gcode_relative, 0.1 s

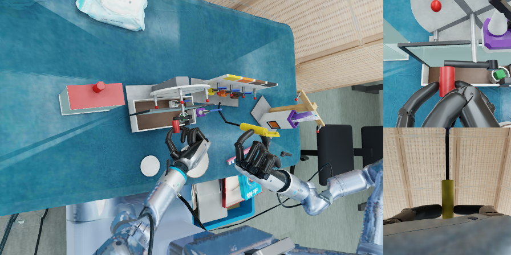R 356 67 407, 99 9 -5, -9 100 1, 15, tips -5 100 107, -24 113 138, -25 80 84, -39 82 69, -57 80 61. L 373 118 155, 55 17 -82, 12 -99 -12, 19, tips 24 95 111, 55 111 138, 46 80 85, 53 84 62, 67 80 48. Camera 347 493 797, 4 -56 -83, -4 -83 55

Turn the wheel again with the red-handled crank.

T1 G91 G1 X0.0 Y0.0 Z0.0 A0.0 B0.0 C0.0 S0.4
T2 G91 G1 X0.1 Y-1.9 Z3.9 A0.0 B0.0 C0.0 S0.0
